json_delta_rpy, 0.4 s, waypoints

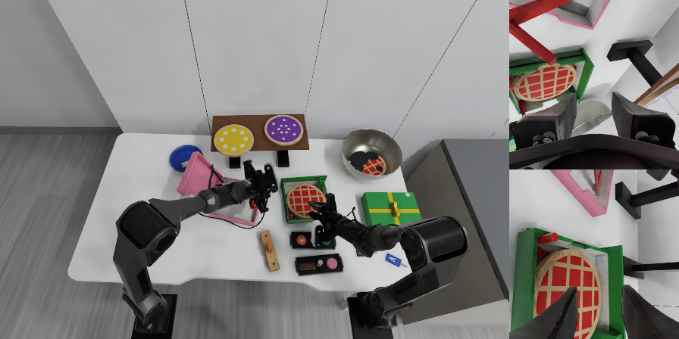R 285 -155 104, 69 55 -48, 55 4 83, 32. L 357 -11 150, 56 -49 -67, 83 32 46, 37. Camera -131 37 982, 54 -1 -84, -1 -100 0

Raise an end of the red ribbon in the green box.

{"right": {"position": {"x": -0.1, "y": 0.1, "z": -0.1}}, "left": {"position": {"x": -68.5, "y": -64.3, "z": -66.3}, "rotation": {"roll": -7.3, "pitch": 25.2, "yaw": -3.2}, "grip": 0.23}}
